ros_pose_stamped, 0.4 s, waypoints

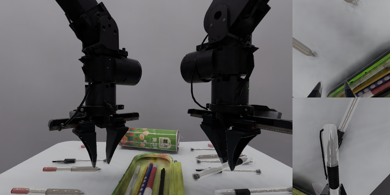R 241 -142 71, 0 1 -100, -86 -50 -1, 10. L 267 85 64, -1 1 -100, 64 -77 -1, 24. Camera -28 -8 190, 100 2 -3, 2 -100 -1
right_pose: {position: {x: 0.2408, y: -0.1419, z: 0.0711}, orientation: {x: -0.867, y: 0.499, z: 0.001, w: 0.006}}
right_gripper: {position: 0.0104}
left_pose: {position: {x: 0.2669, y: 0.0848, z: 0.0637}, orientation: {x: -0.941, y: -0.340, z: 0.002, w: 0.004}}
left_gripper: {position: 0.0240}

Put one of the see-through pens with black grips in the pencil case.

right_pose: {position: {x: 0.2725, y: -0.0579, z: 0.0672}, orientation: {x: -0.976, y: 0.218, z: -0.004, w: 0.000}}
right_gripper: {position: 0.0000}
left_pose: {position: {x: 0.2601, y: 0.1723, z: 0.0488}, orientation: {x: -0.761, y: -0.649, z: 0.003, w: -0.002}}
left_gripper: {position: 0.0245}
